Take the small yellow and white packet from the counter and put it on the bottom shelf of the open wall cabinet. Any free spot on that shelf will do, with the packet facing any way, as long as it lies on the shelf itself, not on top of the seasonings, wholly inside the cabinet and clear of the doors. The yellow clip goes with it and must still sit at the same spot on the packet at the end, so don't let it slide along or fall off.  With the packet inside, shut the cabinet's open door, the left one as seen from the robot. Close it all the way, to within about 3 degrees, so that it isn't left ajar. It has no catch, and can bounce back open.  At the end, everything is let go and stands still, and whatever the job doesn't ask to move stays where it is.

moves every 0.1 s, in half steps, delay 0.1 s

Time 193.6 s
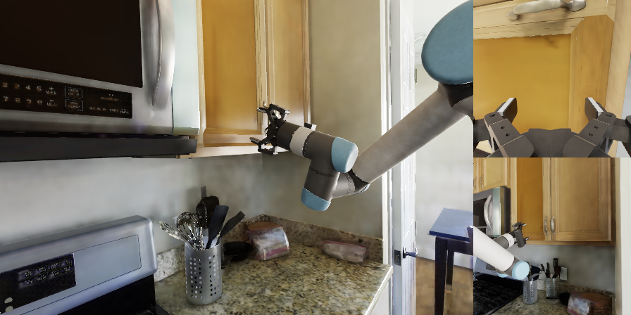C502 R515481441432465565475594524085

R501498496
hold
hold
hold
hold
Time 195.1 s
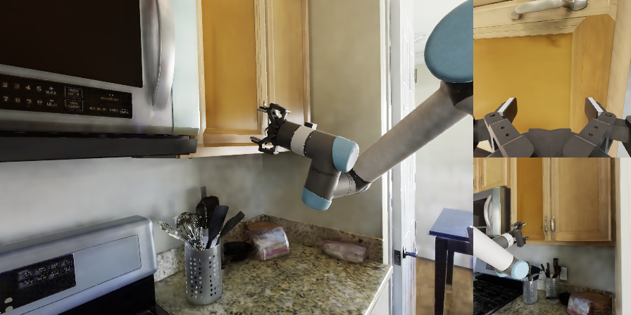C502 R515481440432465565475594524085

done
